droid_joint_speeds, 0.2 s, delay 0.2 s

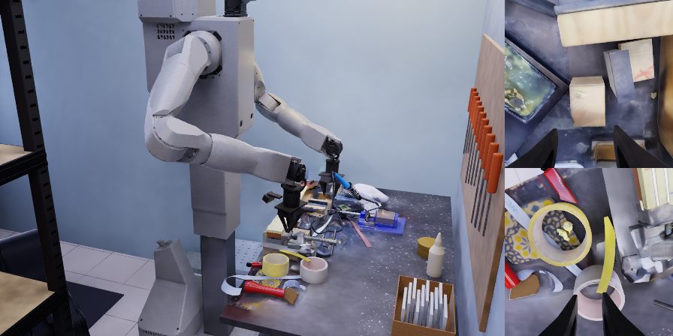R joints -28 -65 63 108 41 28 68, 400 -303 160, -6 1 -100, 31 95 -1, 20. L joints 6 44 -35 -93 -36 19 70, 434 275 59, -1 -13 -99, -100 8 0, 45. Torso joints -62. Base. Camera 771 -1726 912, -31 89 -34, 94 33 0

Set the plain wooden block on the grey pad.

[0.00, 0.00, 0.00, 0.00, 0.00, 0.00, 0.00, 0.78, 0.00, -0.04, -0.03, 0.08, -0.05, 0.05, 0.00, 0.49, 0.000, 0.000, 0.000, 0.00]
